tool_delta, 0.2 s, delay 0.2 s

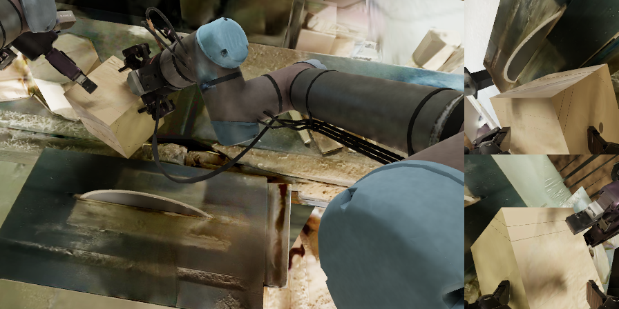R -193 565 482, -66 70 27, -40 -63 67, 88. L -278 564 483, 66 70 -28, -40 64 66, 88. Camera 760, 4 87 50, 100 -5 0

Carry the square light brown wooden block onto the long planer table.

R470496492497499501500 L470505525502502502500
